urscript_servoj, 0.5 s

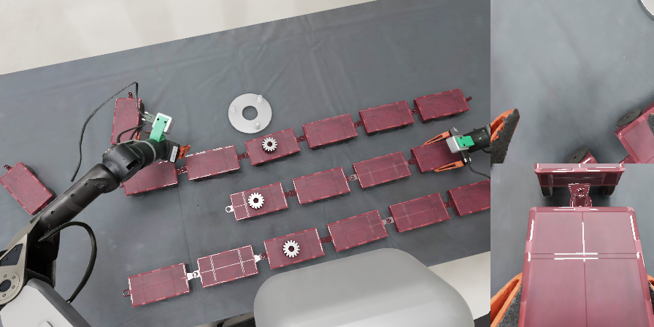R joints 9 115 -130 54 -78 -123, 350 -532 35, 2 71 -70, 100 -2 0, 75. L joints -25 140 -86 28 47 -25, 571 203 92, 45 -34 -82, -60 -80 1, 98. Camera 214 82 923, 28 -8 -96, -26 -97 0
servoj([0.1565, 2.0058, -2.2669, 0.9480, -1.3636, -2.1539]) # right
rq_move(62) # right
servoj([-0.4413, 2.4416, -1.4974, 0.4825, 0.8172, -0.4367]) # left
rq_move(3) # left

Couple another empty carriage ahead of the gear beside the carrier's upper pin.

servoj([0.1585, 2.0024, -2.2671, 0.9427, -1.3653, -2.1534]) # right
rq_move(1) # right
servoj([-0.4527, 2.5140, -1.9504, 0.3842, 0.7400, -0.4092]) # left
rq_move(0) # left
